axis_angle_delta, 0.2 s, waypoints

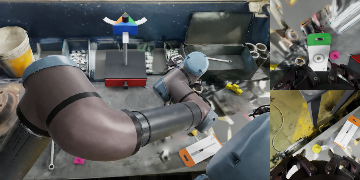R 311 -478 61, 0 1 -100, 54 84 0, 87. L 617 -245 41, 40 -7 -91, 16 99 0, 70. Camera 5 3 847, 59 -4 -81, -3 -100 3

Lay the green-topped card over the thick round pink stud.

right position: 0.0 0.0 0.0; rotation: -0.69 -0.54 0.48 0.1; gripper: 8.8
left position: 0.5 1.4 -0.1; rotation: 0.00 0.10 1.00 4.4; gripper: 3.0
